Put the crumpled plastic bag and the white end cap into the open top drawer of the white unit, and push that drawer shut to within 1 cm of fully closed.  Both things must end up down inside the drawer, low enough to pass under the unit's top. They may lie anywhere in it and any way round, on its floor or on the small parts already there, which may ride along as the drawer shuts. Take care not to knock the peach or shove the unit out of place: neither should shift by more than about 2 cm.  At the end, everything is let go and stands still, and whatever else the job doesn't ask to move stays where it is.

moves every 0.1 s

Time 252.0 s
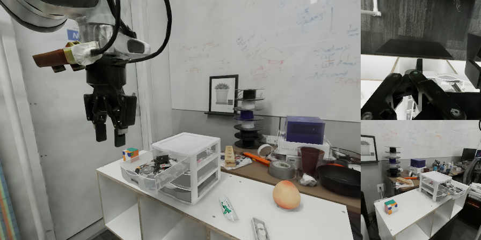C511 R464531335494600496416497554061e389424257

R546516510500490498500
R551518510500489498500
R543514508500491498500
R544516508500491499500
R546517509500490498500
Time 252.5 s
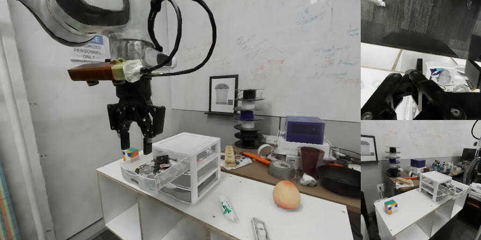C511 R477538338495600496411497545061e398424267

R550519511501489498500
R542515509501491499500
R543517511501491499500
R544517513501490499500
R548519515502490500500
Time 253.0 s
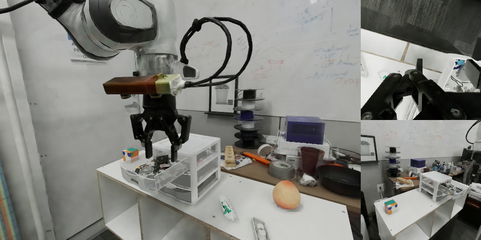C511 R491544340497600495406499534061e407427276

R540515513502492500500
R542517514502492500500
R544518516503491500500
R547520518503490500500
R540516515503492500500
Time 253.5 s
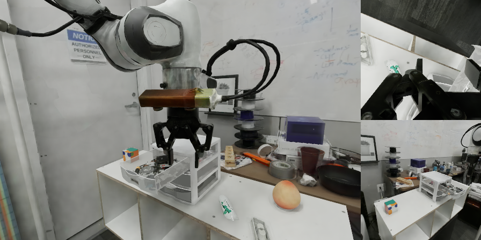C511 R502550344497600496403498525061e416431285

R541518517502492499500
R542519520503491499500
R546521523503489499500
R538517519503491499500
R539518522503491500500
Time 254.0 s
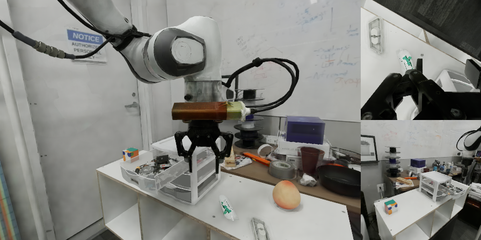C511 R515558349498600496401499514061e426438293

R538519524503491500500
R538518527503491500500
R532515523503493500500
R528514521503493500500
R524511519503494500500
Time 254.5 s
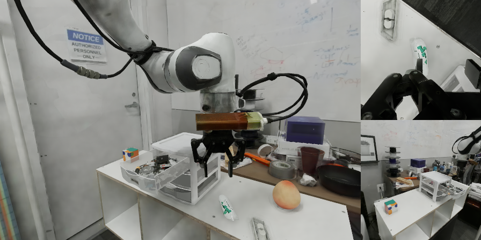C511 R525564355500600497400500505061e434446299

R521508518503495500500
R518506517503495501500
R516505515503496501500
R512503512502497501500
R510502510502497501500
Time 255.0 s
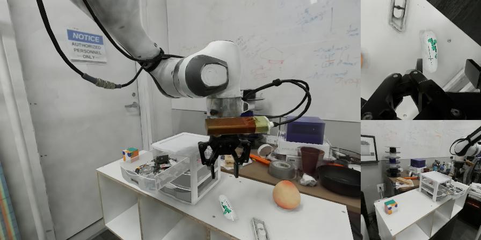C511 R530567359501600498400501501061e437451302

R509502510502497502500
R508502510502497502500
R509502510502497502500
R508501509502497502500
R506500507502498502500
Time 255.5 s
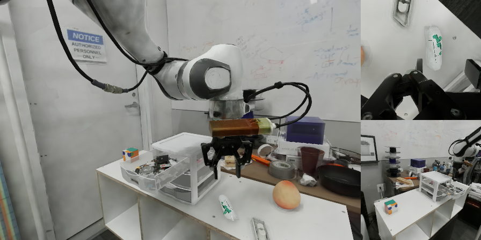C511 R532568361501600498400501499061e439453303

R504499506502498502500
R502498504502499502500
R502497504502499502500
R501497504502499502500
R502497503
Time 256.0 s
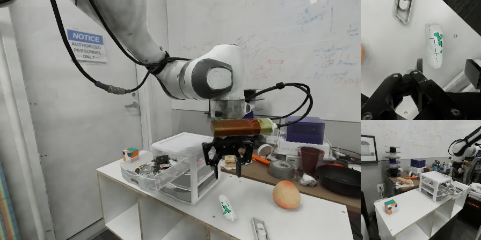C511 R533568362500600499400500498061e440454303

R501499502
hold
hold
hold
hold
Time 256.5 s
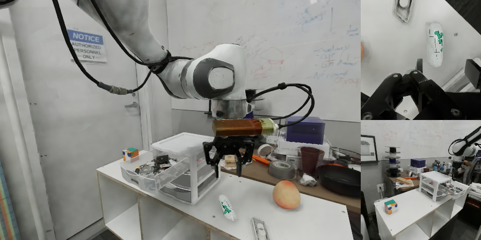C511 R533568362499600500400499497061e440455303

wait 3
R500507499
R500515499500499500500
R501528500500498500500
R502539500500497499500
R503546502501496498500
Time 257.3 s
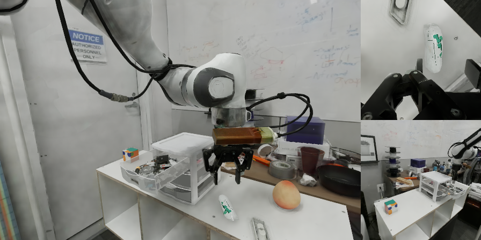C511 R532575362498600499400498495061e442457304

R504547502501496498500
R504535502501497498500
R505529502
R506522503
R506519503
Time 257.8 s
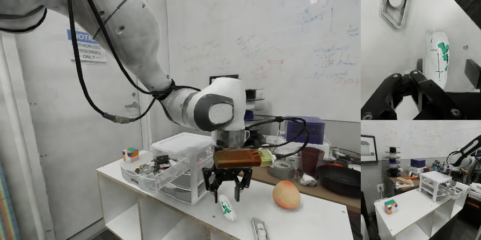C511 R532588361498600498400498493061e445463307

R505517503
R505515503
R505514503
R505511504
R505510504
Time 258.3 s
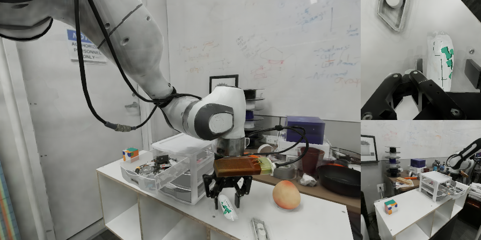C511 R532593361498600498400498492061e447466308

R504510503
R504510503
R504509503
R504506503
R504503503
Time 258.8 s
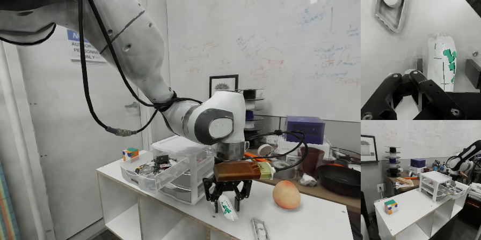C511 R532596361498600498400498492061e448468308

R504502503
R504501503
R504501503
R503501502
R502501501
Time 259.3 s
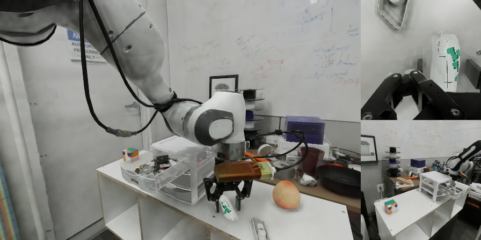C511 R533596362499600499400499492061e448468308

hold
hold
hold
hold
R499500499500500500460
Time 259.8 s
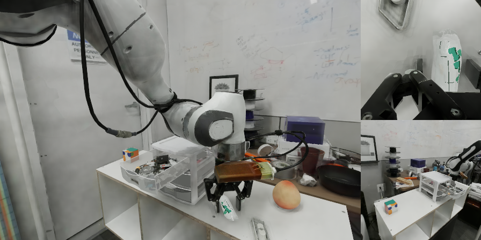C511 R533596362500600500400500492061e448468308

R499500499500500500460
R499500499500500500460
R499500499500500500460
R498499498500500501460
R497499498500500501466
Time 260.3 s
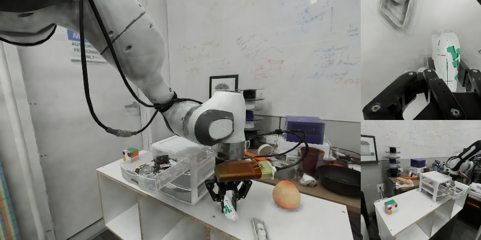C511 R534596363500600500400500492034e448468308

R497499498500500501466
R497499498500500501466
R497499498
R497499498
R497499498
R497499498
R497490498
R497482498
R496466497499503500490
R494453495499505501490
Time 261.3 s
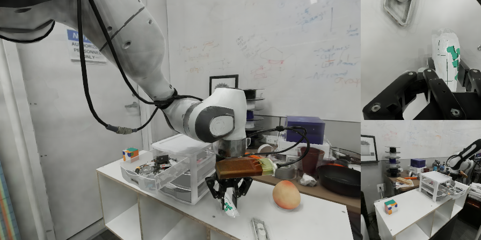C511 R534592363500600501400500492034e447466307

R488437491499512501490
R483427487498517501490
R475423482498521501490
R468423479498523500490
R458427478498524500490
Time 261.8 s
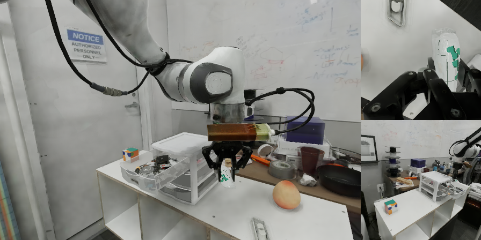C511 R531568361500600503401499511034e439452301

R450431478497524500490
R440439481497524501490
R434446483497524500490
R435461487497522500490
R437475490496520499490
